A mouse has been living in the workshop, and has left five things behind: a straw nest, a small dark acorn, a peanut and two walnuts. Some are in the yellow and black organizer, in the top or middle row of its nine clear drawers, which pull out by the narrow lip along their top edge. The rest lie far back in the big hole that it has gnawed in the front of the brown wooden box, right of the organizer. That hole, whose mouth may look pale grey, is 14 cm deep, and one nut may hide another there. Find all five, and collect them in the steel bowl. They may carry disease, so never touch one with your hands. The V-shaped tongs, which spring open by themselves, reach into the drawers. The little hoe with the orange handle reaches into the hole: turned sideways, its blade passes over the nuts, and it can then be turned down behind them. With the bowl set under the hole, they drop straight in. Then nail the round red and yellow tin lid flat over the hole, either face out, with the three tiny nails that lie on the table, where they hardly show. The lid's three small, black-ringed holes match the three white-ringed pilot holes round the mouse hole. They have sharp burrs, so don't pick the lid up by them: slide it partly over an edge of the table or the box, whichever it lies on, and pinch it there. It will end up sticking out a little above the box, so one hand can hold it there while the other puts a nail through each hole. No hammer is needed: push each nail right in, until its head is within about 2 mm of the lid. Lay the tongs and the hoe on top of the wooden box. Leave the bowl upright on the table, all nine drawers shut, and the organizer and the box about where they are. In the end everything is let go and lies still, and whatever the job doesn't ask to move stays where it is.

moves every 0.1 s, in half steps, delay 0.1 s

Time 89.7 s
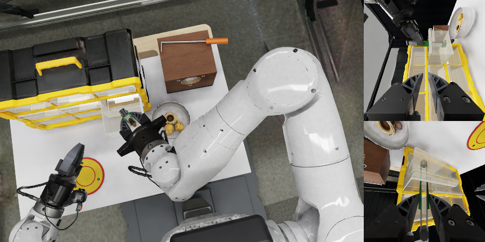C579 R459698292447557563423500436021e543616291 L428702273539500592500600500022e426660149

R503504499
R503492499
R503480499
R500456500
R500440500e518452491
R497430501e521446488
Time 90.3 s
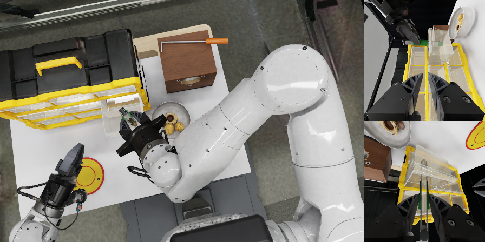C579 R460693292448558563423501436021e545612291 L428702273539500592500600500022e426660149

R496428500
R497434501
R499438502
R499454502
